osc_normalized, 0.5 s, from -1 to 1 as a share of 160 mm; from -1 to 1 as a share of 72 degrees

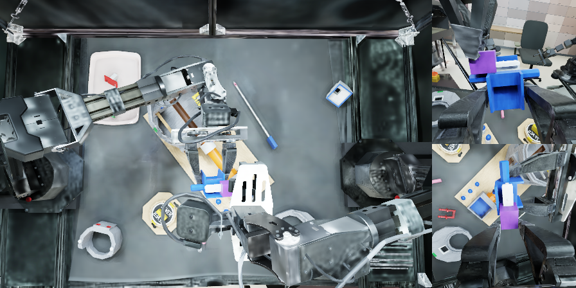R -27 -39 319, 27 20 -94, 96 -4 26, 23. L -11 3 273, -100 -5 -2, -5 98 17, 40. Camera 7 6 846, 10 -2 -99, 0 -100 2

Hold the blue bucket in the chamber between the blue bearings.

[-0.003, 0.068, 0.018, 0.000, 0.000, 0.000, 1.00, 0.000, 0.002, -0.006, 0.000, 0.000, 0.000, 1.00]
